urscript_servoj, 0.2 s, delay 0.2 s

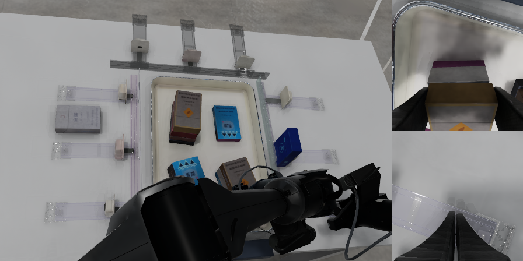R joints 0 71 -7 41 11 -62, 173 -277 17, 36 12 -93, 35 -94 1, 0. L joints -72 119 -84 20 60 82, 187 -67 56, 27 7 -96, -27 96 0, 55. Camera -8 199 719, 45 -23 -87, -9 -97 21
servoj([-0.0083, 1.2465, -0.1208, 0.7085, 0.1896, -1.0801]) # right
rq_move(255) # right
servoj([-1.2594, 2.0810, -1.4720, 0.3521, 1.0405, 1.4375]) # left
rq_move(115) # left

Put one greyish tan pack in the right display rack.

servoj([-0.0080, 1.2548, -0.1073, 0.6984, 0.2013, -1.0707]) # right
servoj([-1.1573, 1.9976, -1.5816, 0.1875, 1.1330, 1.4934]) # left
rq_move(130) # left
